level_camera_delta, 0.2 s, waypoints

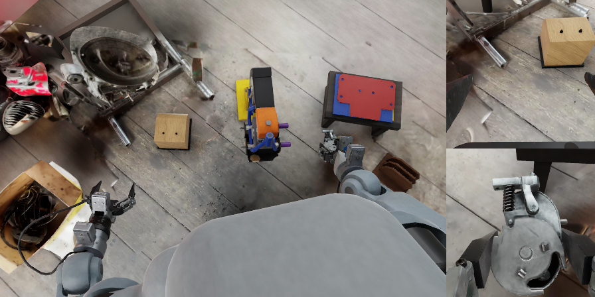R 378 1072 281, 2 79 61, 100 0 -4, 60. L -327 961 132, 5 56 82, 100 0 -6, 101. Camera 1203, 0 97 24, 100 0 0

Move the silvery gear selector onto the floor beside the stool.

R486545496501500500459
